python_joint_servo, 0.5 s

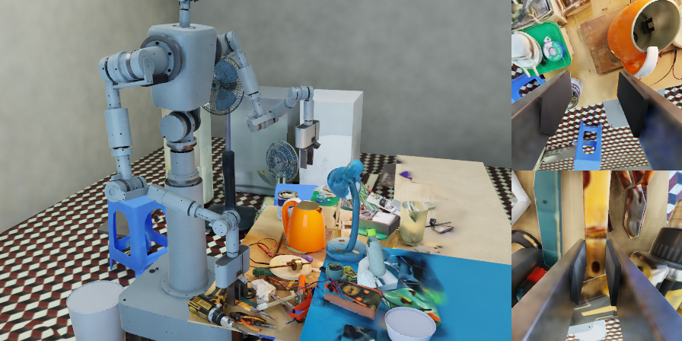R joints 107 -78 -89 -67 11 79 8, 363 -400 42, 0 -1 -100, -23 -97 1, 19. L joints -117 -89 135 -105 -17 119 -38, 449 218 342, 0 1 -100, -21 -98 -1, 48. Camera 913 -1675 1017, -32 88 -34, 94 34 0
right.servo_j([1.871, -1.367, -1.560, -1.164, 0.196, 1.372, 0.145])
right.gripper.move(0.019)
left.servo_j([-2.041, -1.559, 2.349, -1.825, -0.294, 2.074, -0.672])
left.gripper.move(0.048)

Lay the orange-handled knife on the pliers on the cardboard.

right.servo_j([1.877, -1.376, -1.564, -1.125, 0.189, 1.343, 0.144])
right.gripper.move(0.000)
left.servo_j([-2.038, -1.564, 2.359, -1.827, -0.289, 2.070, -0.673])
